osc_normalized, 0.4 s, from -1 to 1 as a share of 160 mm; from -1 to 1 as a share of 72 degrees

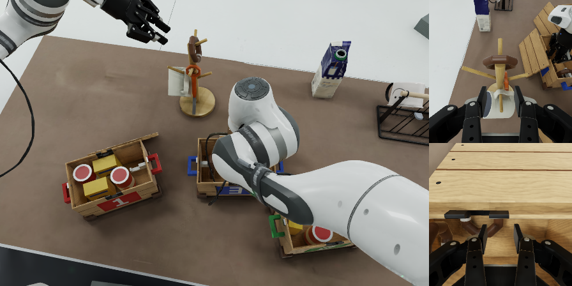R 507 -5 65, -1 0 -100, 19 -98 0, 40. L 724 248 309, 6 -72 -69, -100 -9 0, 42. Camera 147 0 880, 44 9 -89, 19 -98 -1

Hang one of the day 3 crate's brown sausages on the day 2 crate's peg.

[-0.001, -0.001, -0.139, 0.000, 0.000, 0.000, 0.09, 0.000, 0.000, 0.000, 0.000, 0.000, 0.000, 0.05]
